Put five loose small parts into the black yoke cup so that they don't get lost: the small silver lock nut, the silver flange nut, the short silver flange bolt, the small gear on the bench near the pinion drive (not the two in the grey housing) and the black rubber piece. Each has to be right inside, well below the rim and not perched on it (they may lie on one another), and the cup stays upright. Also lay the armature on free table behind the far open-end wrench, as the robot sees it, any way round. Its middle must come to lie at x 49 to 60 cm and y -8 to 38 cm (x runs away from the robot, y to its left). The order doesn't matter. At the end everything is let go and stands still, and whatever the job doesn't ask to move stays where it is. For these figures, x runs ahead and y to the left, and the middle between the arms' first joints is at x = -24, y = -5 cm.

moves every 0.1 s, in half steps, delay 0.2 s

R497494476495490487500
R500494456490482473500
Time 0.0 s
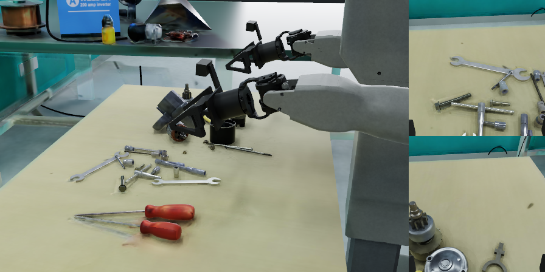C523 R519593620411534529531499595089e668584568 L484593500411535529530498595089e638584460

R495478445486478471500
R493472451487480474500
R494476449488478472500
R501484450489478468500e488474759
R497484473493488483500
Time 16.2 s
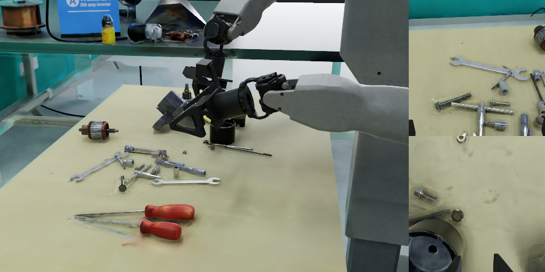C523 R501613569484596475415499552023e571522662 L484593500411535529530498595089e638584460

R514496574519470491500
R503504576520470492500e505476511
R491506567518474496500e508500506
R494510540511484498500
R511530520509486494500
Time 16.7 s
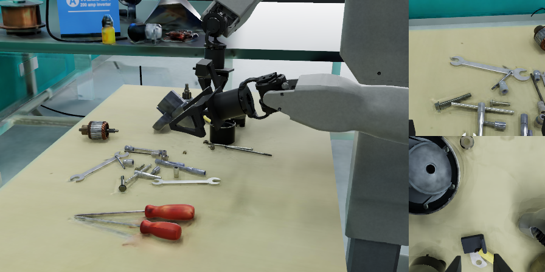C523 R501612586494599490404497526023e571516664 L484593500411535529530498595089e638584460

R509534509509484494500e494522488
R496528509510486497500e495528487
R501526498507488497500
R504520498504492498500
R502514497
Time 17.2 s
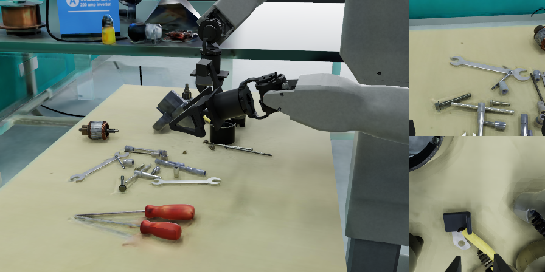C523 R503619589499600497401499516023e571519663 L484593500411535529530498595089e638584460

R497512500e518538496
R497514500e525548496
R507524500
R519530504
R513518506e523534499
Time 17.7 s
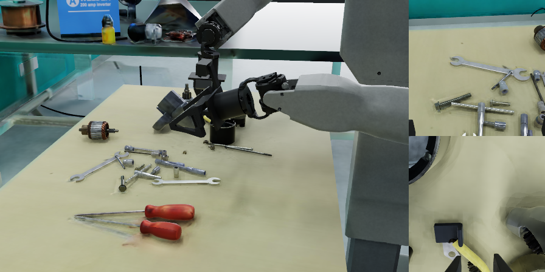C523 R502621587498600497401498513023e572524661 L484593500411535529530498595089e638584460

R501504506e520528499
R499502504
R511510505
R501500506
R501500506
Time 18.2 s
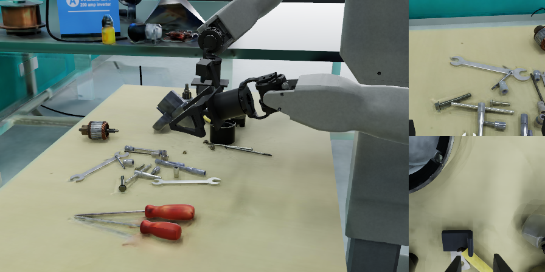C523 R503624587499600497401499513023e574529661 L484593500411535529530498595089e638584460

R502500504
hold
hold
hold
hold
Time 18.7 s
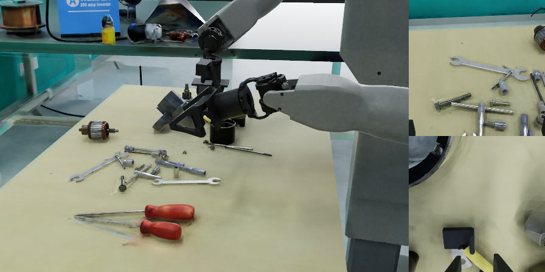C523 R503624588499600497401500513023e575530661 L484593500411535529530498595089e638584460

R504518498
R507538497501498498500
R507542497
R506536495e520550485
R500518490e525550486
R504516491e521542488
R513520495
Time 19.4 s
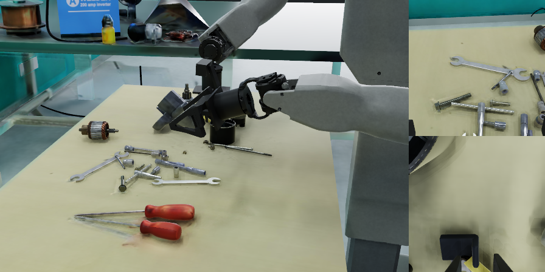C523 R503629589499600498401499514023e577534659 L484593500411535529530498595089e638584460

R511516495
R500504497498500499482
R498502496500500500482e505512496
R497502498502498501493e505512496
R506506495
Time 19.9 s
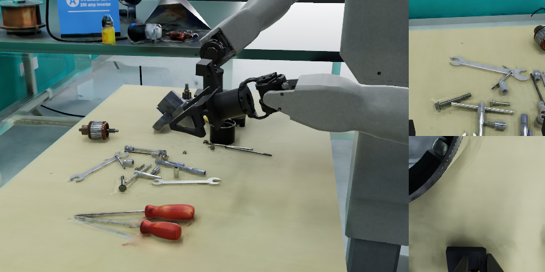C523 R504631589501600498401501514004e579538658 L484593500411535529530498595089e638584460

R506504492
R501502496
R488462482497498500500
R478424469497494500500
R474402457499490502500
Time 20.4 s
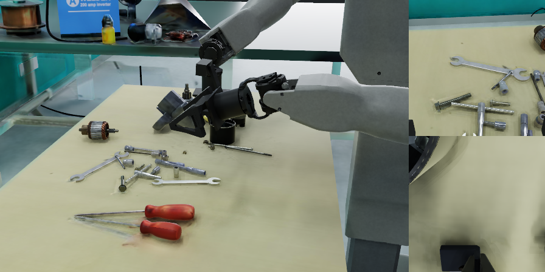C523 R505631589502600498401502513004e578538658 L484593500411535529530498595089e638584460

R455390456499488509500
R484426447500488507500e480496491
R512466445499488504500e496518485
R538498443498490499500
R539510462499494494500
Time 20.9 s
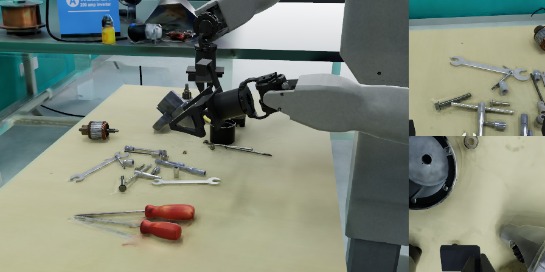C523 R499610576497600497400497504004e572534657 L484593500411535529530498595089e638584460

R516504474499496502500
R504502481
R505502482500496503500
R508504481e508524489
R504502483e511528488
